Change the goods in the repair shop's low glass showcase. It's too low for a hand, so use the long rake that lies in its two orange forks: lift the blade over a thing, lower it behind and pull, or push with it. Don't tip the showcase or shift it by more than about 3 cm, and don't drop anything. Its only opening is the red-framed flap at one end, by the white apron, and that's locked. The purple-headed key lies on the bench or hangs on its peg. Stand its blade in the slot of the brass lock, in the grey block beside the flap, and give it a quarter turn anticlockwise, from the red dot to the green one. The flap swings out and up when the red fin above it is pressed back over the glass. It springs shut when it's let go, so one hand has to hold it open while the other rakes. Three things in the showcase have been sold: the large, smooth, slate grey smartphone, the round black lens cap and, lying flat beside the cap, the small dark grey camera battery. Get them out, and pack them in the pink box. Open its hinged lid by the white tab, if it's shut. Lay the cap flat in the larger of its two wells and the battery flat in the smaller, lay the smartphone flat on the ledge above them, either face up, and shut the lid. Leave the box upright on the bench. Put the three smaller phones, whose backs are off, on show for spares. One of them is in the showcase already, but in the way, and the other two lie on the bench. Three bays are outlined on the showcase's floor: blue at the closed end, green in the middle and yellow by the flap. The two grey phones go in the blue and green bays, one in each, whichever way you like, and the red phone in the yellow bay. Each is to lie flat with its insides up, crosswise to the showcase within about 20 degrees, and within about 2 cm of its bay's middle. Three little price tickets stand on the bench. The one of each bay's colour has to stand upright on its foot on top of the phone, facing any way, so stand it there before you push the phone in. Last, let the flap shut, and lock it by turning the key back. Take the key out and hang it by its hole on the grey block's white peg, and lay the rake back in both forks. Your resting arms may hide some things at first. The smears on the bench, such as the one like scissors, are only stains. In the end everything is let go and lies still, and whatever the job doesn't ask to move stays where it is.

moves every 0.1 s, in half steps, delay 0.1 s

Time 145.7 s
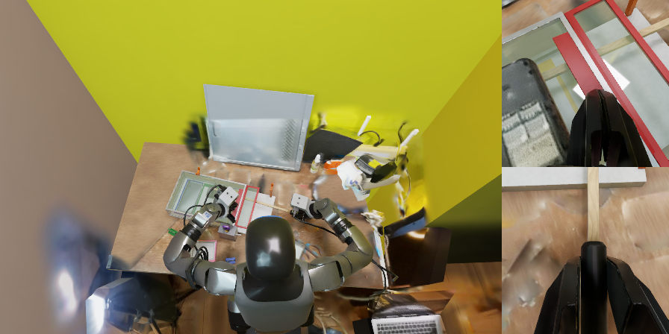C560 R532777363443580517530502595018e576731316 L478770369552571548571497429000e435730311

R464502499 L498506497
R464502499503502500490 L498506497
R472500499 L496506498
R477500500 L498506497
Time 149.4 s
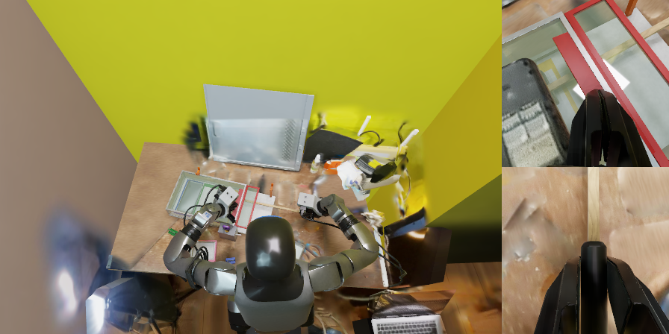C560 R542775362453587512525501597018e579725316 L478770369552571548571497429000e435730311

R568492491498502494490 L498506497
R570488490498502494490 L496506498
R572486486498502494490 L496506498
R571484484498504494490 L498506497
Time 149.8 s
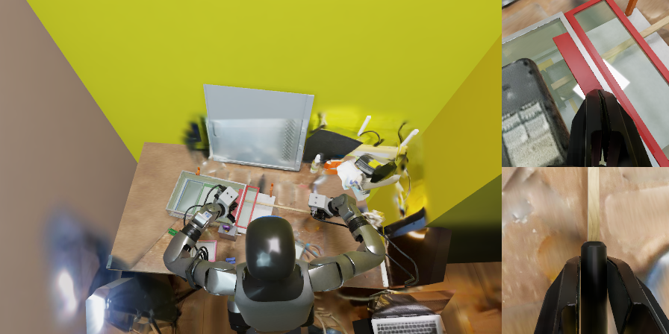C560 R553774361455589511524500597018e582721313 L478770369552571548571497429000e435730311

R567484479498504494490 L498506497
R566484478496506495490 L498506497
R562482473496508495490 L496506498
R555482473498510497490 L496506498
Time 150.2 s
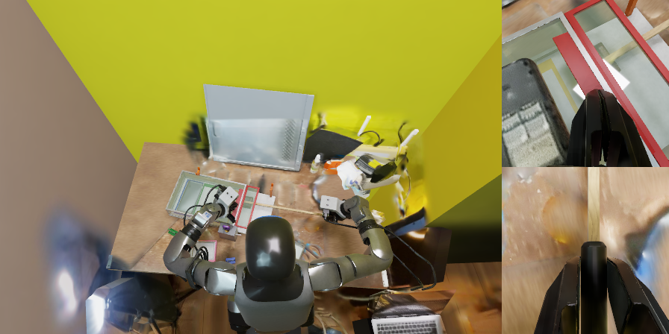C560 R563772357459591510524500597018e584717309 L478770369552571548571497429000e435730311

R543486480499508496490 L498506497
R532486486500506497490 L498506497
R529486488 L498506497
R529486488499506498490 L496506498
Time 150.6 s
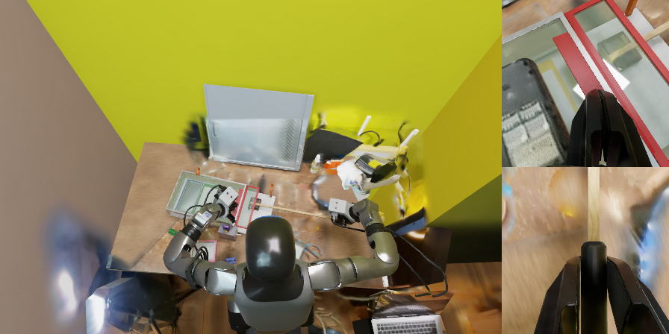C560 R570770353461592510527501596018e586714306 L478770369552571548571497429000e435730311

R526488491499506498490 L496506498
R526490491500508497490 L498506497
R526490491500506497490 L498506497
R522490493500506497490e503496488 L498506497
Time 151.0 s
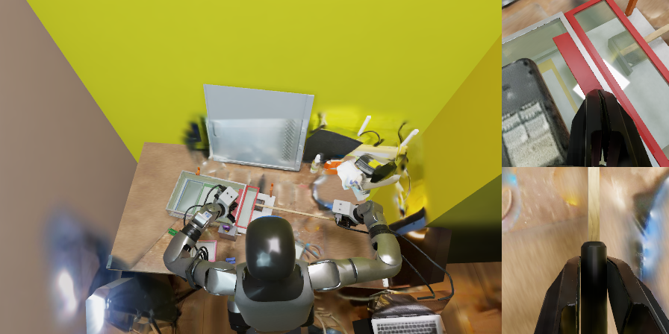C560 R573769351462592510528501596018e587712304 L478770369552571548571497429000e435730311

R521490494e502498489 L498506497
R519492496 L496506498
R514492499 L496506498
R513494500 L498506497
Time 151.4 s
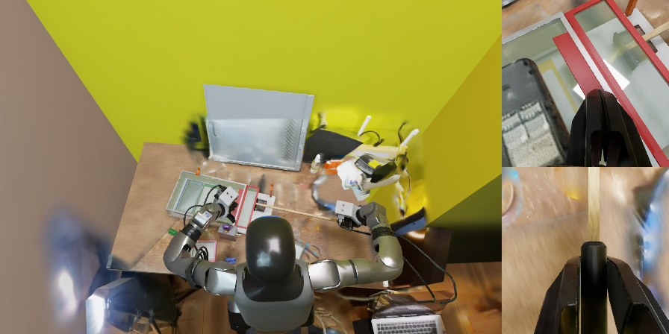C560 R574768350462592510529501596018e587712303 L478770369552571548571497429000e435730311

R513496498 L498506497
R514496499 L498506497
R513496500 L498506497
R512496499 L496506498
R512496499 L496506498
R512498499 L498506497
R512498499 L498506497
R512498499 L496506498
R512498499 L498506497
R512498499 L498506497
R512498499 L498506497
R510498500 L496506498
R510498500 L496506498
R509498498 L496506498
R509498498 L498506497
R509498498 L498506497
R510498500 L498506497
R509498498 L498506497
R507498500 L498506497
R507498500 L496506498
R508498501 L496506498
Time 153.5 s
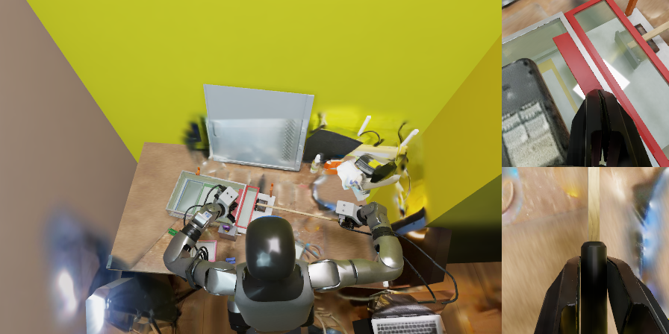C560 R575767350463592511529501596018e587711302 L478770369552571548571497429000e435730311

R508498501 L498506497
R508498501 L498506497
R507498500 L498506497
R507498500 L496506498
R507498500 L496506498
R507498500 L498506497
R500502500501502504490 L498506497
R491504502502500509490 L498506497
R464512495503498510490 L498506497
R439518486502494513490 L496506498
R440516483503494510490 L496506498
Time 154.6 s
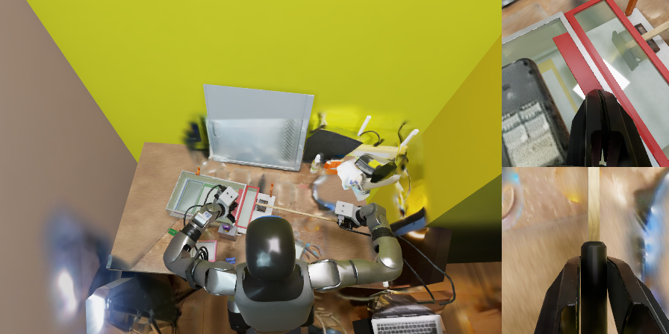C560 R572769350460591511528501596018e587712302 L478770369552571548571497429000e435730311

R439512486503496508490 L498506497
R436512485502498509490 L498506497
R429514486502500509490 L498506497
R428518484500500510490 L496506498
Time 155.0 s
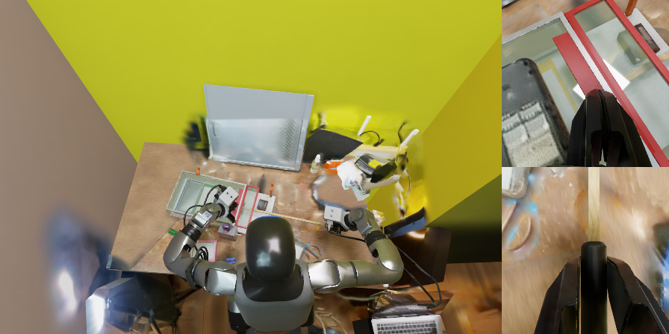C560 R562771347455589512525500597018e587713301 L478770369552571548571497429000e435730311

R429520486500500510490 L496506498
R430518490500500510490 L498506497
R436514495502500509490 L498506497
R446512495499500506490 L498506497
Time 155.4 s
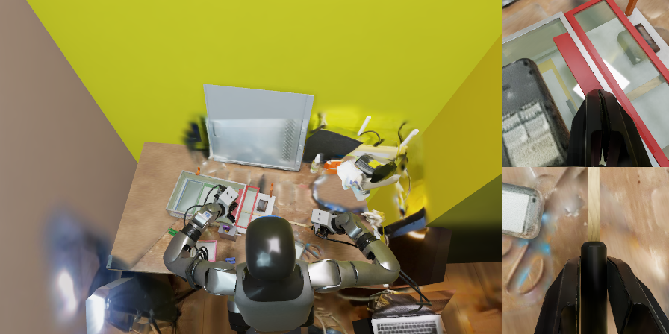C560 R549774346450586513526500597018e587717301 L478770369552571548571497429000e435730311

R456510495499500506490 L496506498
R472506496 L496506498
R476506495 L498506497
R476504498 L498506497
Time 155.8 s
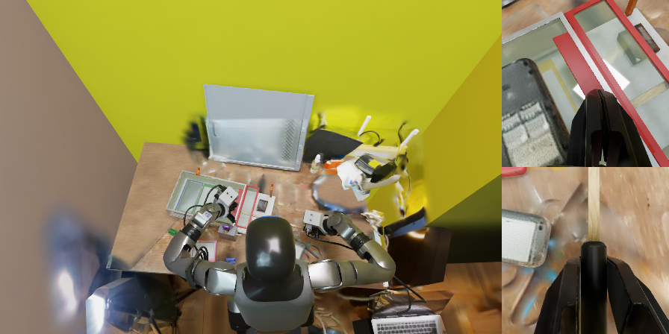C560 R543775346448584513526501597018e585721303 L478770369552571548571497429000e435730311

R475504496 L498506497
R476502495500498503490 L496506498
R478504494e493518498 L496506498
R479504496e493518498 L498506497
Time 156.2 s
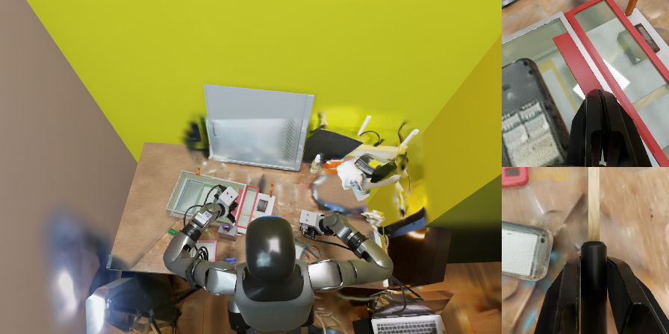C560 R539776346447584513526501597018e585723304 L478770369552571548571497429000e435730311

R482500499502500503490 L498506497
R486500498 L498506497
R489498498 L496506498
R492498499 L496506498
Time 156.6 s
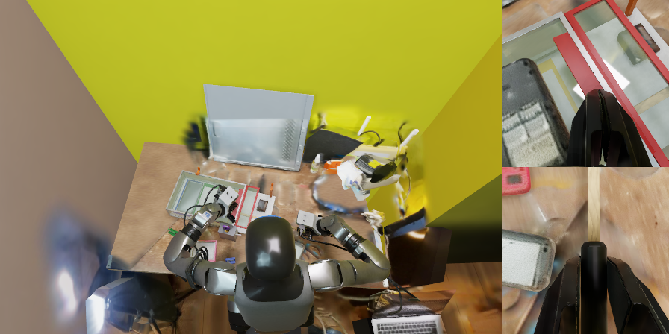C560 R537776346447584514526501596018e584725304 L478770369552571548571497429000e435730311

R493498498 L498506497
R493498498 L498506497
R493498498 L498506497
R493498498 L496506498
R493498498 L498506497
R493498498 L498506497
R493498498 L498506497
R494498499 L496506498
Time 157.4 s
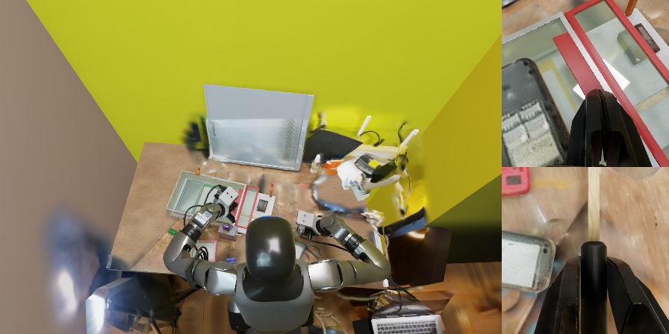C560 R537776346447583514526501596018e584725303 L478770369552571548571497429000e435730311

R496498498 L496506498
L498506497
R497498500 L498506497
R497498500 L498506497
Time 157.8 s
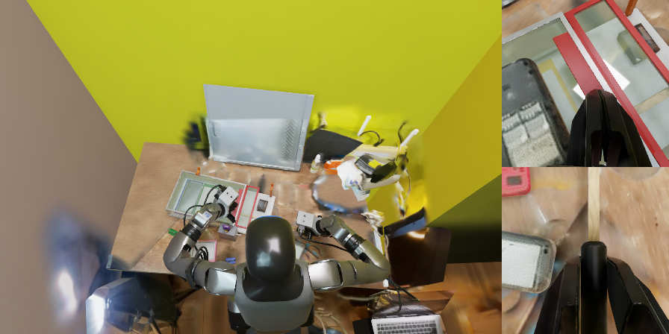C560 R537776346447583514527500596018e584725303 L478770369552571548571497429000e435730311

L498506497
L498506497
R497498500 L496506498
R497498500 L496506498
L496506498
L498506497
L498506497
R485502504 L498506497
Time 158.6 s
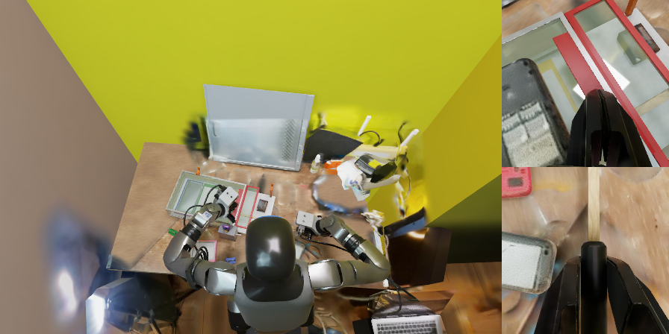C560 R536776346446583514526500597018e583725304 L478770369552571548571497429000e435730311

R473504508 L498506497
R466506508 L498506497
R468508507 L498506497
R469510506499500498490 L496506498
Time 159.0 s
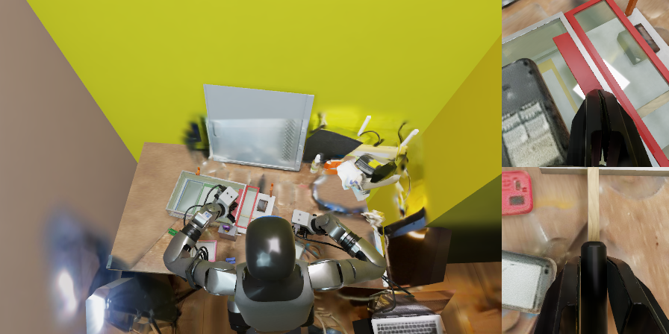C560 R531776347444582514525501597018e582728306 L478770369552571548571497429000e435730311

R470510507 L496506498
R470510507 L498506497
R472510509 L498506497
R473510508 L498506497
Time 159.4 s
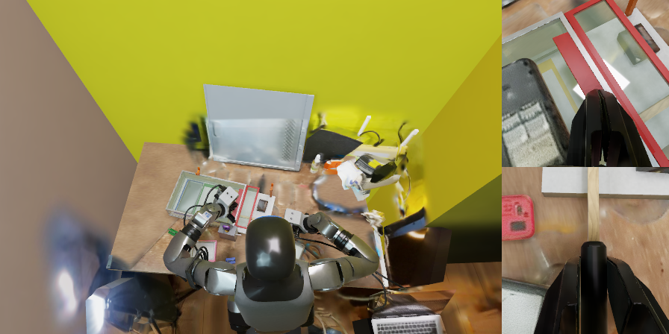C560 R524776348443581513524501597018e578731310 L478770369552571548571497429000e435730311

R478510507498502497490 L498506497
R485512506 L498506497
R490510507 L498506497
R492510506 L496506498
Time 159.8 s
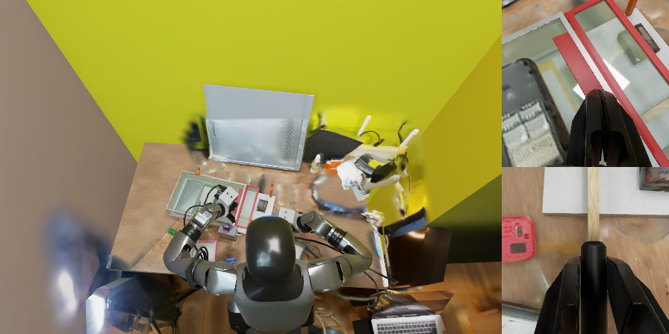C560 R519777349442581512524503597018e575734313 L478770369552571548571497429000e435730311

R492510506 L498506497
R492510506 L498506497
R496508505 L498506497
R502508503 L498506497
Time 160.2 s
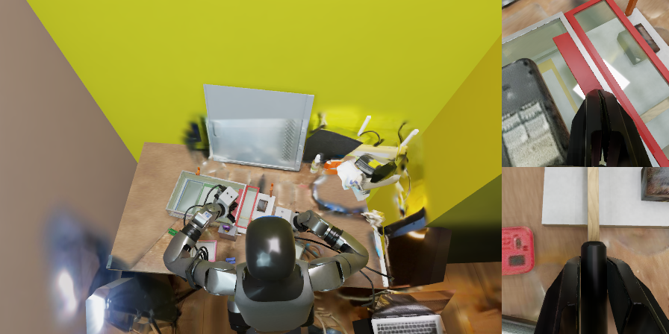C560 R516777350442581512524503597018e573735315 L478770369552571548571497429000e435730311

R505508504 L496506498
R505508504499502486490 L498506497
R505508504496502475490 L498506497
R506508501496502478490 L498506497
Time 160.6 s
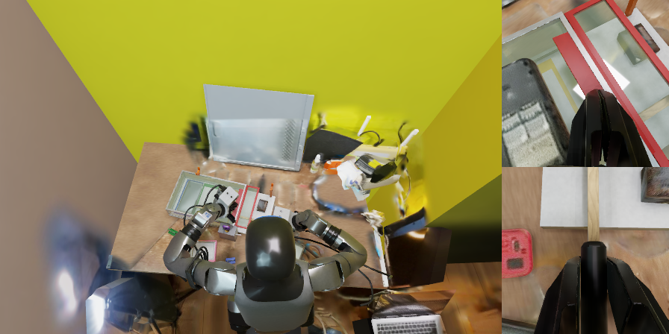C560 R515777350445582512524502597018e572735316 L478770369552571548571497429000e435730311

R508508497498502487490 L496506498
R510508497500502493490 L498506497
R509508498498502494490 L498506497
R509508498498502494490 L498506497
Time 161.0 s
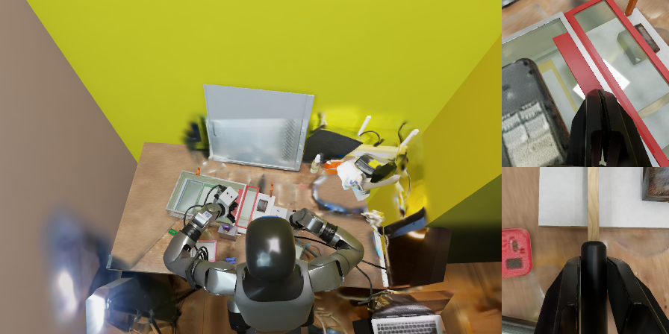C560 R515777350449585511524502597018e570735319 L478770369552571548571497429000e435730311

R510508500498502494490 L496506498
R510508500498502494490 L496506498
R510508500498502494490 L496506498
R510508500501502494490 L498506497
R510508500501502494490 L498506497
R510508500499502496490 L498506497
R509506498 L498506497
R509506498 L498506497
R510508500498502494490 L498506497
R510506500499502496490 L496506498
R510508500499502496490 L498506497
R509506498 L498506497
R509506498499502496490 L498506497
R509506498498502494490 L496506498
R509506498499502496490 L496506498
R510506500499502496490 L498506497
R509508498 L498506497
R509508498499502496490 L498506497
R509506498499502496490 L496506498
R510506500499502496490 L496506498
R516506495498502494490 L496506498
R523506490500504493490 L498506497
R529504486501504494490 L498506497
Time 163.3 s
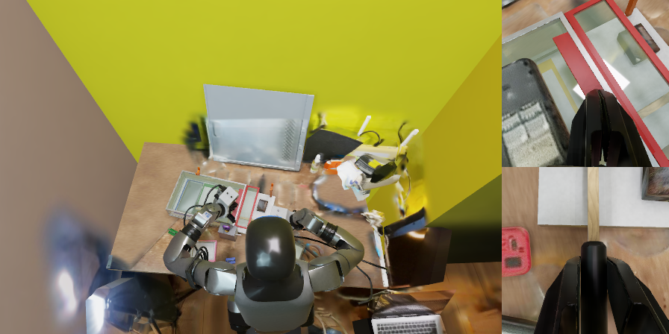C560 R516777350449586511524501597018e571734318 L478770369552571548571497429000e435730311

R531504484499504496490 L498506497
R539500488 L498506497
R546498488499502496490 L498506497
R549496488501500494490 L498506497
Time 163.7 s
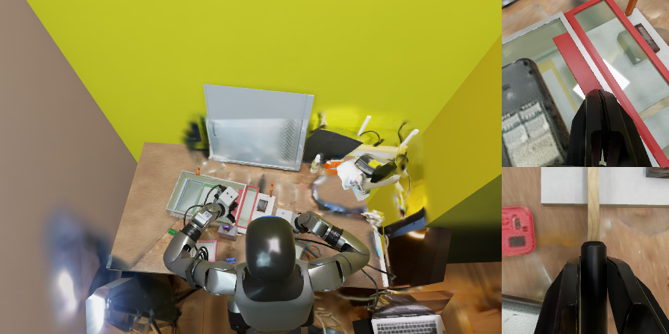C560 R521778348451586512525501597018e574733315 L478770369552571548571497429000e435730311

R549496488 L496506498
R550496487498500494490 L496506498
R549496488 L498506497
R549494488 L498506497
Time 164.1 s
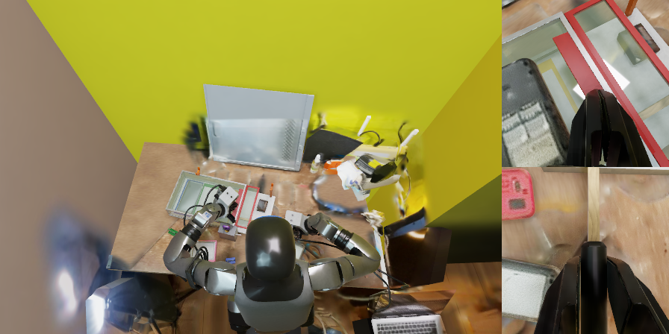C560 R530777346453588512525500597018e580728310 L478770369552571548571497429000e435730311

R550496487499502496490 L498506497
R551494491 L496506498
R550494490499502496490 L496506498
R556492491 L498506497
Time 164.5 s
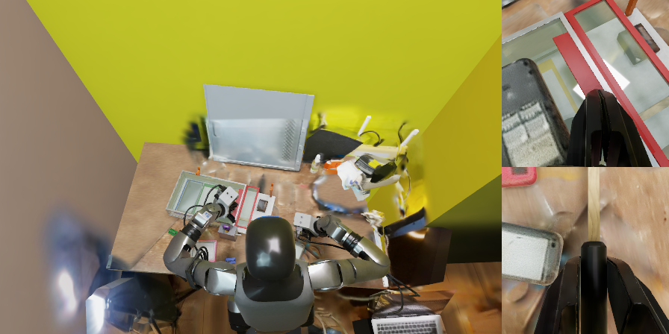C560 R538776343455588511525501597018e584723305 L478770369552571548571497429000e435730311

R561490491499502496490 L498506497
R565486493500502493490 L498506497
R562484493500502493490 L496506498
R564484492500502493490 L496506498
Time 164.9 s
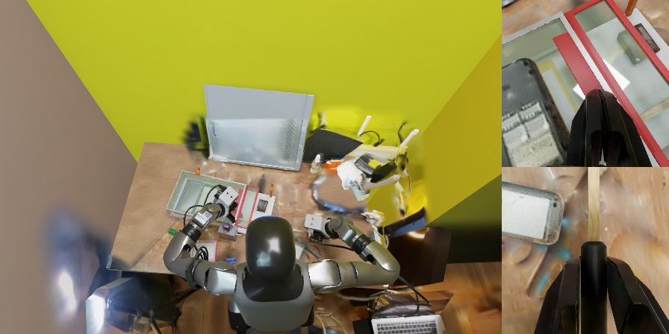C560 R548774341457590510525501597018e587716300 L478770369552571548571497429000e435730311

R566484491500504493490 L498506497
R564482492500504493490 L498506497
R557482492501504494490e503470478 L498506497
R543486497e502482483 L496506498
